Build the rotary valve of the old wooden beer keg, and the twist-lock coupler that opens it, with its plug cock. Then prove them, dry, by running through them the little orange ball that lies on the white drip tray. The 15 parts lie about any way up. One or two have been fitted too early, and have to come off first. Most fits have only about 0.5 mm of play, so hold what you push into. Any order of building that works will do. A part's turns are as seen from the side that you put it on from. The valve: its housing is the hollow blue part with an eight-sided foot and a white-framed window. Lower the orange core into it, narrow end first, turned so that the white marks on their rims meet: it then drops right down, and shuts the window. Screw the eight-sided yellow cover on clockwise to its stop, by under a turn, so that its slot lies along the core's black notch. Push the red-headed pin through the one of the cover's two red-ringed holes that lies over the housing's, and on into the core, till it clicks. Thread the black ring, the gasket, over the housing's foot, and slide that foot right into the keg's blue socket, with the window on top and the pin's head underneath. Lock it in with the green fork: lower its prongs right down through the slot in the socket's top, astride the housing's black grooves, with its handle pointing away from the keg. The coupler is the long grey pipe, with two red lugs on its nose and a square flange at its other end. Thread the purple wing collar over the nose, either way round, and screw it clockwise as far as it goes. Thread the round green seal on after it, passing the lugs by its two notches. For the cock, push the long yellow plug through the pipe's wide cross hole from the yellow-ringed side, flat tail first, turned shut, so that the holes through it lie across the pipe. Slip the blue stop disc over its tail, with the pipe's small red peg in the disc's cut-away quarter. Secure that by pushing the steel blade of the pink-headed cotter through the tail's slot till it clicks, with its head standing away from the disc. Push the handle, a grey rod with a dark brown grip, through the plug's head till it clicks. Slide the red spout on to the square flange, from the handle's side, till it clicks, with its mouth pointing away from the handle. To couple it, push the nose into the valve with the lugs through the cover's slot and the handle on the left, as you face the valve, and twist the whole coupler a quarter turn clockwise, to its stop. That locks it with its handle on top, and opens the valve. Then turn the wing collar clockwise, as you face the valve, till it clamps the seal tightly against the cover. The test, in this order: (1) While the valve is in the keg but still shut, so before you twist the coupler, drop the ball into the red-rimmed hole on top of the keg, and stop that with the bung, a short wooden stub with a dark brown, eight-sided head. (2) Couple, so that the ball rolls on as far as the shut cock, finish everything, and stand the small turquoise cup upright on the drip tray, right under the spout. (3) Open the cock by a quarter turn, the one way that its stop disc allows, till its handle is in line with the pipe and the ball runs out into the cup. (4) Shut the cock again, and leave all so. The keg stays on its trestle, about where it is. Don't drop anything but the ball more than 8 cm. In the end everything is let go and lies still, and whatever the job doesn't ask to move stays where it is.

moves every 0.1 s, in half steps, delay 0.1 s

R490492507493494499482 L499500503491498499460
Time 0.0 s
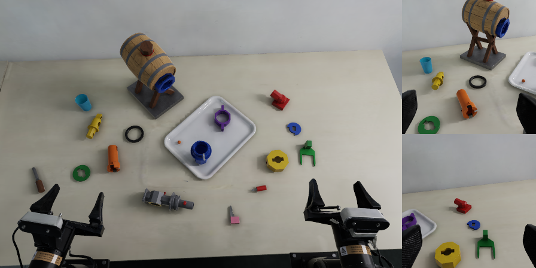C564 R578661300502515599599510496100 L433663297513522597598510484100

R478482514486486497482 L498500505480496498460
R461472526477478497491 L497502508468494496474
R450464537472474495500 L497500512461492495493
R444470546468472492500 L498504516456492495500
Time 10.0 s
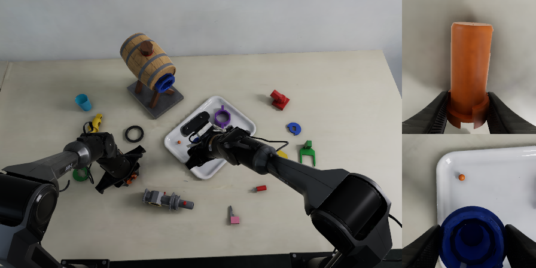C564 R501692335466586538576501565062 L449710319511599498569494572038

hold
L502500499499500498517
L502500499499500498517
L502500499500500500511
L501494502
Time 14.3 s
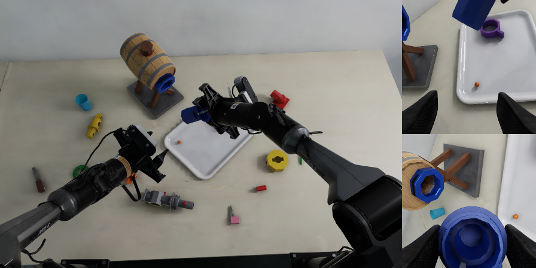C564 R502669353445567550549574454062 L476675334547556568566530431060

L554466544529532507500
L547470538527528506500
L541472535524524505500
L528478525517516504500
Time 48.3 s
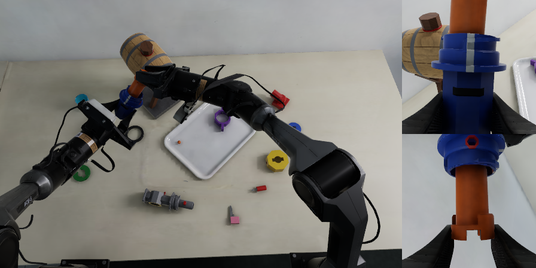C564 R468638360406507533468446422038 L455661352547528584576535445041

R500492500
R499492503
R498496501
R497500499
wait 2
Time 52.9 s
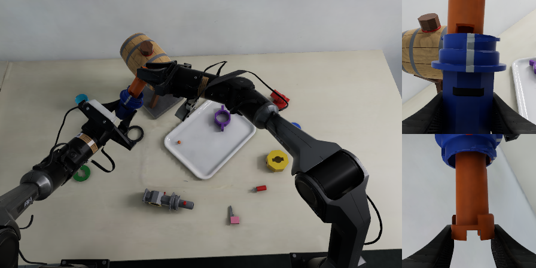C564 R469636360406508533468446422038 L456661351548528583576535445041

R499508498
R497510497
R495512493
R493514494
R491516493
R488516492
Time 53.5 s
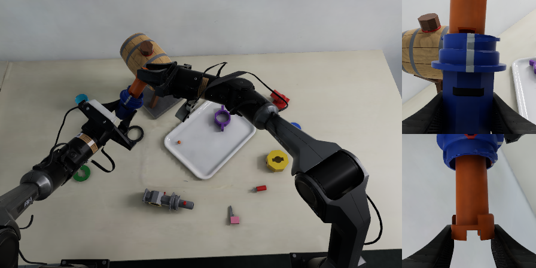C564 R469636360406508533468446422038 L456661351548528583576535445041

R488518492
R491518495
R492516497
R494516496
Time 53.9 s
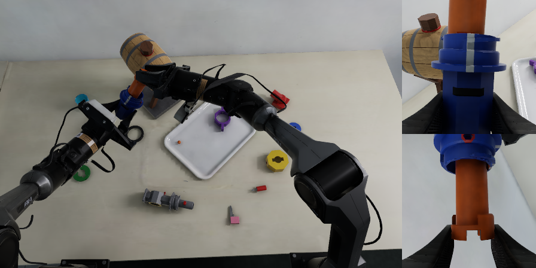C564 R468637359406508533468447421038 L456661351548528583576535445041

R494514496
R494516496
R496512500
R496510502
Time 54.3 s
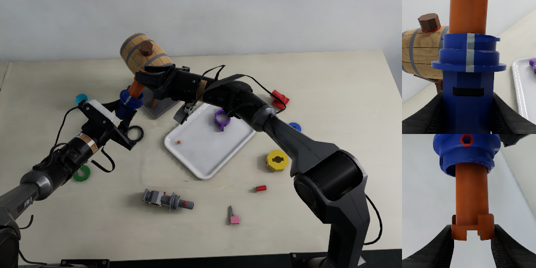C564 R468637359406508533468447422038 L456661351548528583576535445041

R498508501
R498506501
R501506502
R501506502
R500504500
R500504500
R500504500
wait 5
R504496505
R509490505
R506490504
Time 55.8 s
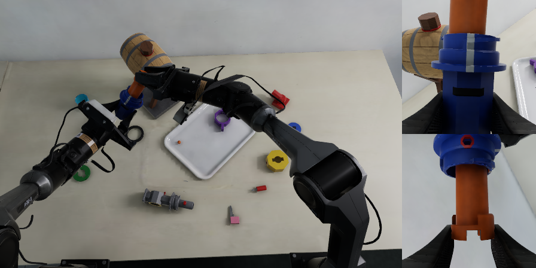C564 R468638359406508533468446422038 L456661351547528583576535445041

R505490502
R503488503
R503488501
R503486501
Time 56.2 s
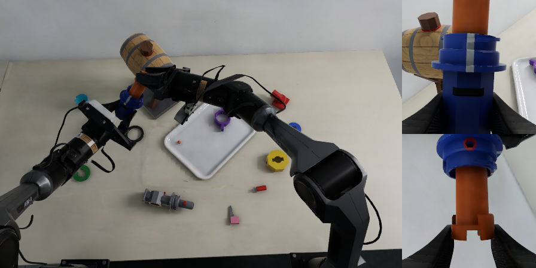C564 R468638359406509533468446422038 L456661351548528583576535445041

R503484503
R503484503
R503484503
R503486503
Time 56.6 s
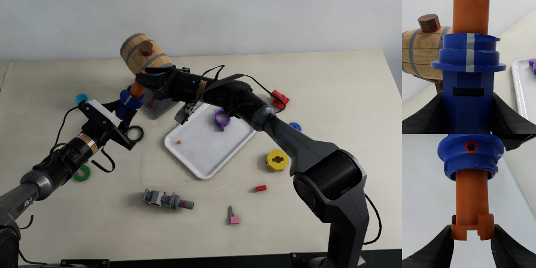C564 R468638359406509532468446422038 L456660351548528583576535445041

R503488501
R502492499
R502494499
R502494499
R502494499
hold
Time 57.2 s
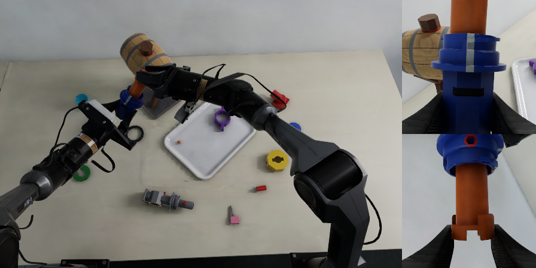C564 R468637360406509533468446422038 L456660351548528583576535445041

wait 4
R501502502
R501502502501502502490
hold
hold
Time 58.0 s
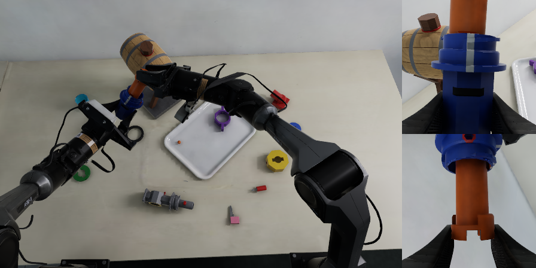C564 R468637360406508533468446422038 L456661351548528583576535445041

R497508497
R493510494
R491512493
R488512492
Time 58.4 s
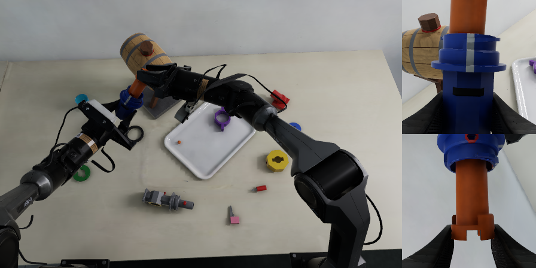C564 R469637360406507534468446422038 L456661351548528583576535445041

R491510495
R492510497
R494510496
R494510496
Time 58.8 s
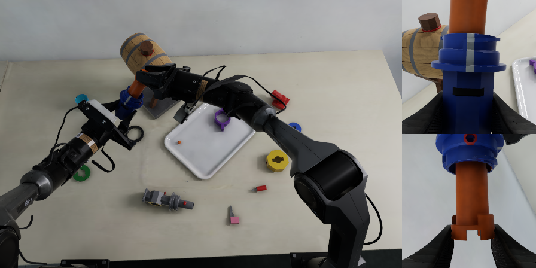C564 R468637360406507534468447422038 L456661351547528583576535445041

R494510496
R495508498
R496508500
R498506501
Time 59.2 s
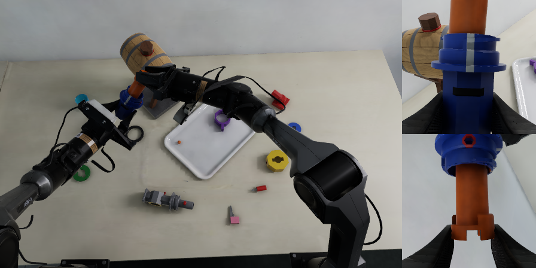C564 R468638359406507534468446422038 L456661351547528583576535445041

R498506501
R499506503
R501504502
R501504502
R500504500
R500504500
R500504500
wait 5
R503496503
R509490505
R506490504
R505490502
R503488501
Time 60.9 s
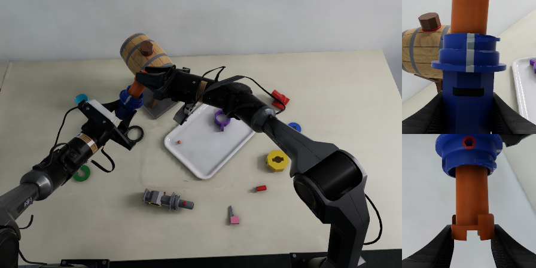C564 R468638359406507534468446422038 L455661351547528584576535445041

R503488501
R503488501
R503488501
R503488501
